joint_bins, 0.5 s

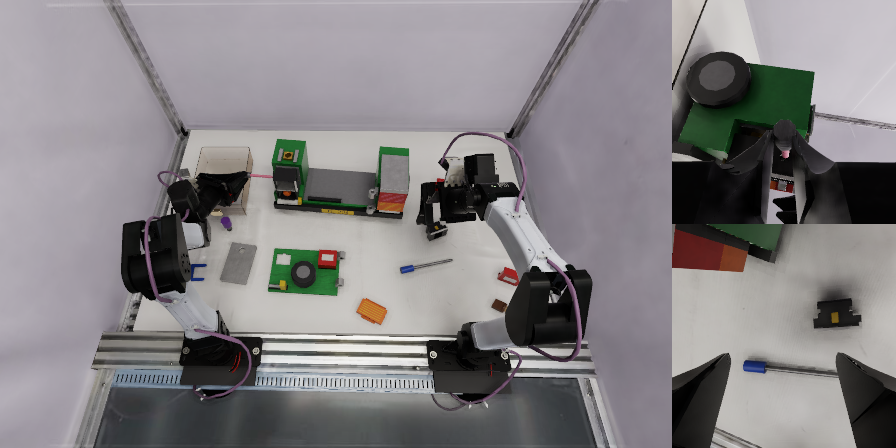R joints 4 82 64 -41 -17 -2, 321 -233 138, 47 33 -82, 25 -94 -24, 89. L joints 14 100 37 52 34 -86, 440 291 148, 93 -34 -16, 17 -2 99, 16. Camera -173 12 956, 50 1 -87, 2 -100 -1

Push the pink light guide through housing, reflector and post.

128 128 128 128 128 128 255 128 128 128 129 128 128 0
